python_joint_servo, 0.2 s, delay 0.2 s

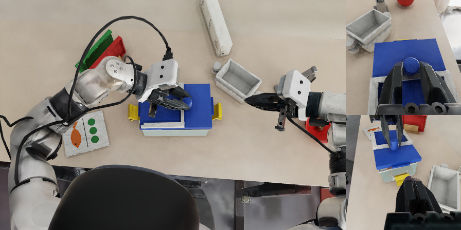R joints -46 -67 35 28 50 -5 78, 307 -153 126, 11 87 -48, 99 -13 1, 0. L joints -59 42 -43 1 -39 36 -52, 293 -20 97, 2 -85 -53, -100 -6 7, 20. Camera 76 -27 682, 30 5 -95, 17 -99 0
right.servo_j([-0.795, -1.167, 0.619, 0.482, 0.881, -0.082, 1.361])
right.gripper.move(0.000)
left.servo_j([-1.022, 0.730, -0.747, 0.019, -0.684, 0.628, -0.899])
left.gripper.move(0.020)

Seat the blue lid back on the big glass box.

left.servo_j([-1.008, 0.728, -0.780, -0.050, -0.648, 0.654, -0.835])
left.gripper.move(0.000)
